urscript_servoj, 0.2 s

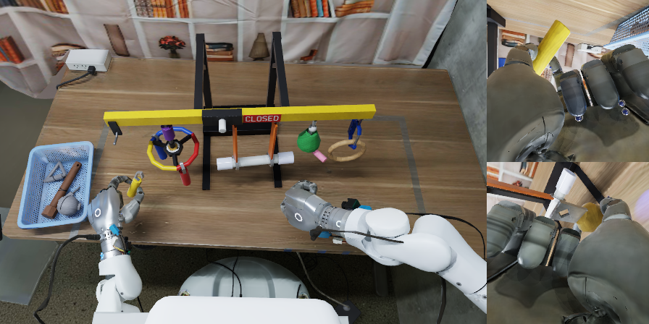R joints -87 -70 22 -152 -85 43 16, 368 -146 199, 80 -19 -57, -22 -98 2, 34, tips -57 -139 236, -56 -183 235, -27 -142 137, -6 -144 132, 16 -145 128. L joints 98 -3 -10 -122 55 2 18, 430 306 119, 74 -28 -61, 53 80 28, 19, tips -46 155 224, -46 184 226, -21 153 128, -1 156 123, 20 157 118. Camera 0 -1 1015, 50 1 -87, 2 -100 0
servoj([-1.5263, -1.2141, 0.3799, -2.6576, -1.4759, 0.7443, 0.2861]) # right
rq_move(166) # right
set_thumb([-0.057, -0.139, 0.236]) # right
set_index([-0.056, -0.183, 0.235]) # right
set_middle([-0.027, -0.142, 0.137]) # right
set_ring([-0.006, -0.144, 0.132]) # right
set_little([0.016, -0.145, 0.128]) # right
servoj([1.7047, -0.0497, -0.1669, -2.1251, 0.9539, 0.0290, 0.3195]) # left
rq_move(204) # left
set_thumb([-0.046, 0.155, 0.224]) # left
set_index([-0.046, 0.184, 0.226]) # left
set_middle([-0.021, 0.153, 0.128]) # left
set_ring([-0.001, 0.156, 0.123]) # left
set_little([0.020, 0.157, 0.118]) # left

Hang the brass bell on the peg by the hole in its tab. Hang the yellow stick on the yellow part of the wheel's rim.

servoj([-1.5208, -1.2089, 0.3772, -2.6579, -1.4760, 0.7501, 0.2865]) # right
rq_move(216) # right
set_thumb([-0.057, -0.138, 0.236]) # right
set_index([-0.055, -0.182, 0.235]) # right
servoj([1.6994, -0.0566, -0.1402, -2.1214, 0.9113, 0.0583, 0.3637]) # left
rq_move(254) # left
set_thumb([-0.046, 0.155, 0.225]) # left
set_index([-0.046, 0.183, 0.226]) # left
set_middle([-0.021, 0.153, 0.127]) # left
